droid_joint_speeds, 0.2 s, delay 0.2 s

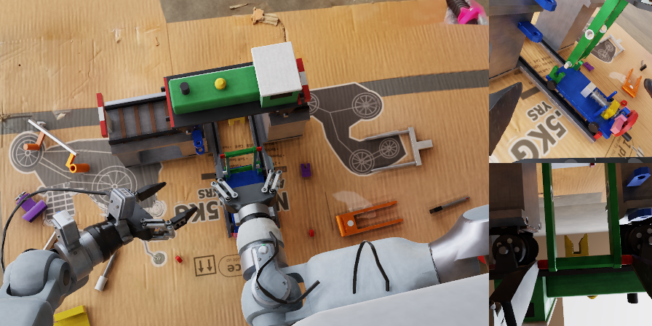R joints -40 71 -66 90 -137 -18 -84, 404 5 201, 94 -4 -35, 4 100 0, 80. L joints 64 -45 8 -72 -51 -5 47, 365 132 146, 38 -86 -35, -71 -51 49, 101. Camera 110 65 1206, 26 -6 -96, -22 -98 0

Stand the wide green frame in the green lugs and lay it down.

[-0.34, 0.04, 0.41, -0.13, -0.30, 0.15, 0.29, 0.61, 0.00, 0.00, 0.00, 0.00, 0.00, 0.00, 0.00, 0.00]
